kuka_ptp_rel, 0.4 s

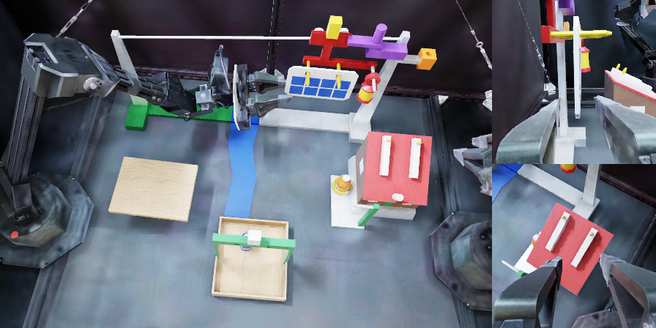R joints 21 -58 41 -46 92 70, 106 -319 291, 61 41 -68, 56 -83 0, 33. L joints 43 35 21 36 -78 -22, 280 -30 170, 10 -96 26, -100 -9 3, 30. Camera -230 25 838, 44 2 -90, 9 -100 2

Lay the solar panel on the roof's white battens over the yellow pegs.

R: GRIP(34.6)
L: PTP_REL {A1 0.05, A2 0.25, A3 0.02, A4 0.01, A5 -0.38, A6 0.37}
L: GRIP(28.9)
